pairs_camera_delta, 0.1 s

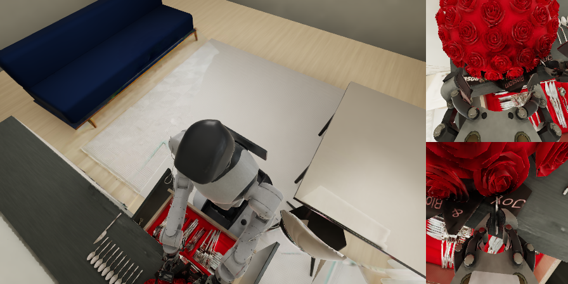R -230 680 1100, -11 89 45, -98 -17 10, 17. L -53 714 922, -59 78 18, -68 -61 40, 121. Camera 1398, 0 -53 -85

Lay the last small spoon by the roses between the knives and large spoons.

R: position x=-2 y=+1 z=+3 rotation rx=+0.1 ry=-0.2 rz=+0.1 grip=+1
